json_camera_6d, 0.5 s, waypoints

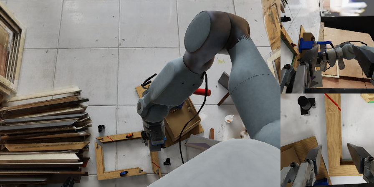R 54 209 1150, 4 55 84, -99 13 -5, 47. L -231 290 930, 37 -86 34, 1 -37 -93, 59. Camera 1190, 0 -37 -93
{"right": {"position": [0.054, 0.209, 1.150], "rotation": [0.138, 0.826, -0.547, -0.990, 0.134, -0.046], "gripper": 0.047}, "left": {"position": [-0.231, 0.290, 0.930], "rotation": [-0.928, -0.349, 0.128, 0.010, -0.368, -0.930], "gripper": 0.059}}

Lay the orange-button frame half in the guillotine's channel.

{"right": {"position": [0.054, 0.222, 1.170], "rotation": [0.138, 0.826, -0.547, -0.990, 0.135, -0.046], "gripper": 0.042}, "left": {"position": [-0.231, 0.290, 0.930], "rotation": [-0.927, -0.351, 0.130, 0.009, -0.367, -0.930], "gripper": 0.060}}
